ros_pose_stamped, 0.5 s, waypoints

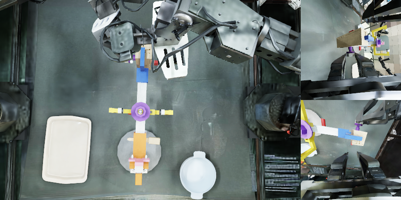R 138 -61 236, -1 4 -100, 99 14 -1, 27. L 158 40 173, -66 -47 -59, -70 8 71, 27. Camera -3 -2 699, 7 -5 -100, 0 -100 5
right_pose: {position: {x: 0.1381, y: -0.0609, z: 0.2358}, orientation: {x: -0.655, y: -0.756, z: -0.009, w: 0.017}}
right_gripper: {position: 0.0269}
left_pose: {position: {x: 0.1582, y: 0.0397, z: 0.1728}, orientation: {x: 0.672, y: -0.586, z: -0.104, w: 0.442}}
left_gripper: {position: 0.0271}

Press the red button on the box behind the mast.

right_pose: {position: {x: 0.1381, y: -0.0607, z: 0.2361}, orientation: {x: -0.654, y: -0.756, z: -0.010, w: 0.017}}
right_gripper: {position: 0.0279}
left_pose: {position: {x: 0.1569, y: 0.0391, z: 0.1717}, orientation: {x: 0.671, y: -0.586, z: -0.104, w: 0.442}}
left_gripper: {position: 0.0461}
